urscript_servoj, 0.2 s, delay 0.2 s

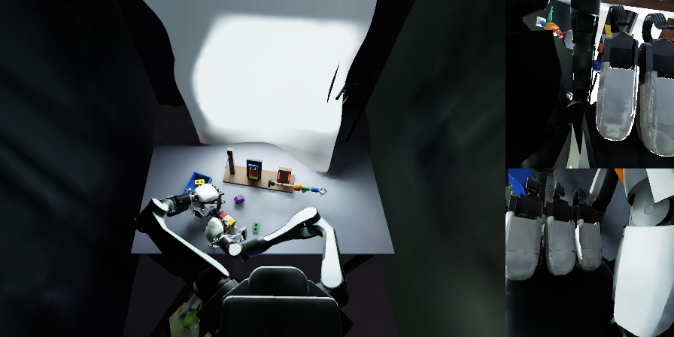R joints -32 -124 60 -99 -63 -2, 253 194 25, -9 7 -99, -61 -79 0, 13, tips 43 96 71, 45 55 76, 22 79 11, 36 77 -2, 48 77 -19. L joints 69 -60 86 31 -64 19, 362 249 24, -40 -49 -77, 75 -66 3, 24, tips 19 -98 81, 21 -47 81, 16 -73 18, 32 -72 8, 49 -71 -4. Camera -127 50 1248, 51 3 -86, 6 -100 0
servoj([-0.5534, -2.1598, 1.0467, -1.7293, -1.0917, -0.0354]) # right
rq_move(219) # right
set_thumb([0.043, 0.096, 0.071]) # right
set_index([0.045, 0.055, 0.076]) # right
set_middle([0.022, 0.079, 0.011]) # right
set_ring([0.036, 0.077, -0.002]) # right
set_little([0.048, 0.077, -0.019]) # right
servoj([1.2088, -1.0544, 1.4974, 0.5472, -1.1191, 0.3353]) # left
rq_move(191) # left
set_thumb([0.019, -0.098, 0.081]) # left
set_index([0.021, -0.047, 0.081]) # left
set_middle([0.016, -0.073, 0.018]) # left
set_ring([0.032, -0.072, 0.008]) # left
set_little([0.049, -0.071, -0.004]) # left

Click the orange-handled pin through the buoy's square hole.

servoj([-0.5454, -2.1258, 1.0385, -1.7173, -1.0793, -0.0410]) # right
rq_move(255) # right
servoj([1.2059, -1.0486, 1.4920, 0.5491, -1.1124, 0.3380]) # left
rq_move(228) # left
